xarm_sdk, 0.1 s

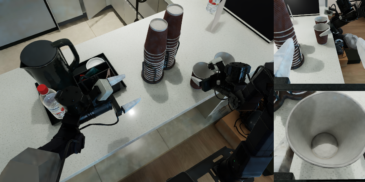R 350 -442 86, 84 -5 -54, -6 -100 0, 81. L 344 -98 253, 3 -100 0, -100 -3 -7, 84. Camera 81 18 736, 44 -24 -87, -47 -88 0
right.set_servo_cartesian([349.7, -441.9, 86.0, -179.7, -57.6, -3.6])
right.set_gripper_position(703)
left.set_servo_cartesian([344.3, -97.5, 252.8, -92.5, -86.0, -175.8])
left.set_gripper_position(730)

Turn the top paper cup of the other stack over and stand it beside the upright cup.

right.set_servo_cartesian([349.7, -444.7, 87.1, -180.3, -58.0, -3.5])
right.set_gripper_position(672)
left.set_servo_cartesian([344.4, -97.5, 252.7, -92.8, -86.0, -175.4])
left.set_gripper_position(749)
